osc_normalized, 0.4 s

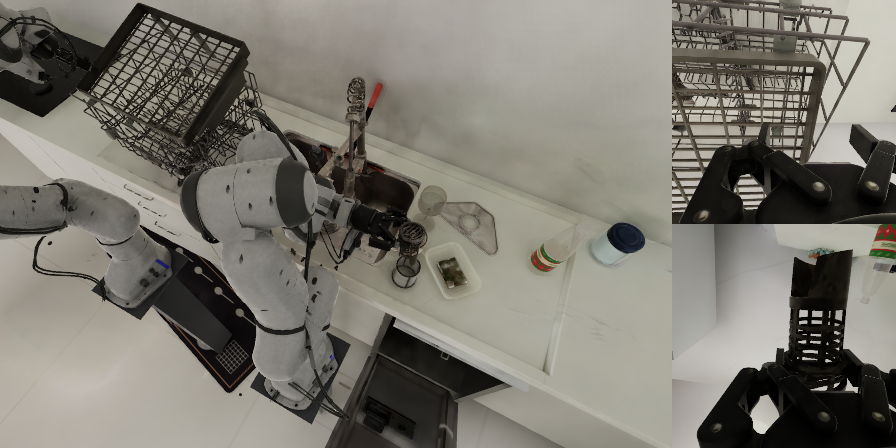R 346 -443 507, 2 -100 9, 99 0 -15, 66. L 352 653 638, 49 2 -87, 0 100 2, 89. Camera -160 -481 1370, 45 24 -86, 47 -88 0

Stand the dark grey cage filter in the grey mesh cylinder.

[0.009, -0.084, -0.248, 0.151, -0.146, -0.015, 0.43, 0.000, 0.000, 0.000, 0.000, 0.000, 0.000, -1.00]
